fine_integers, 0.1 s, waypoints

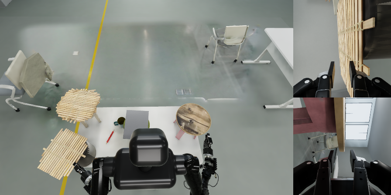R 252 -527 251, 97 -24 -5, 5 -2 100, 31. L 50 496 272, 60 77 -20, -12 -16 -98, 27. Camera -95 5 1431, 52 -3 -85, -2 -100 2
25161,-52701,25050,13564,10573,10114,3136,4970,49593,27248,-17021,5820,-4829,2725

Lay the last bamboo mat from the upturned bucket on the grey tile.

25065,-52601,24978,13494,10540,10138,3222,2067,50708,26523,-16815,5946,-4969,2782
